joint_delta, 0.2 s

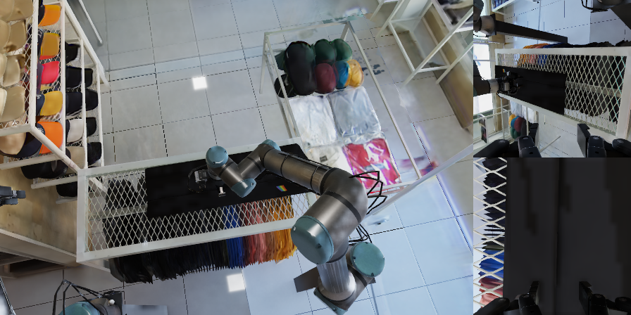R joints 124 -65 104 -129 -90 124, 413 -45 645, 0 0 -100, 100 0 0, 50. L joints 107 -104 94 -75 -130 17, 360 550 1045, 13 -64 -76, 1 76 -64, 49. Camera -63 -19 2039, 39 -8 -92, -20 -98 0

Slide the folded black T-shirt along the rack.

R500500504498500504501 L500500500500500500501
